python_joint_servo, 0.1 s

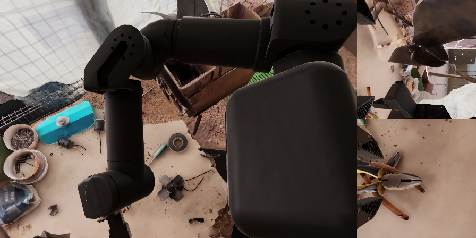R joints -85 -5 111 -102 -17 71 57, 375 25 44, 5 -16 -99, 89 45 -2, 66. L joints 72 9 6 -148 7 -3 -4, 267 220 187, 96 -14 -25, -14 -99 1, 108. Camera 182 52 816, 5 -35 -94, -99 -13 0
right.servo_j([-1.491, -0.093, 1.930, -1.772, -0.296, 1.248, 0.992])
right.gripper.move(0.066)
left.servo_j([1.256, 0.163, 0.102, -2.587, 0.129, -0.055, -0.063])
left.gripper.move(0.108)

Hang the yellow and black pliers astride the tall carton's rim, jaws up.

right.servo_j([-1.472, -0.084, 1.934, -1.766, -0.286, 1.261, 0.971])
